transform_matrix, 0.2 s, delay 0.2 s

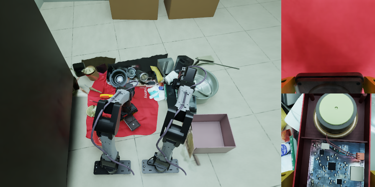R 437 -292 169, 62 -15 -77, -24 -97 -1, 70. L 299 56 37, -9 3 -100, 54 -84 -8, 69. Camera -152 -36 997, 54 0 -84, -2 -100 -2
right matrix: 0.749 -0.239 0.619 0.437 -0.190 -0.971 -0.145 -0.292 0.635 -0.009 -0.772 0.169; gripper: 0.070
left matrix: 0.837 0.539 -0.093 0.299 0.543 -0.839 0.031 0.056 -0.062 -0.077 -0.995 0.037; gripper: 0.069

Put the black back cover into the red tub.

right matrix: 0.738 -0.360 0.571 0.470 -0.285 -0.933 -0.221 -0.351 0.612 0.001 -0.791 0.156; gripper: 0.060
left matrix: 0.887 0.461 0.006 0.309 0.461 -0.887 0.017 0.062 0.013 -0.012 -1.000 0.101; gripper: 0.058
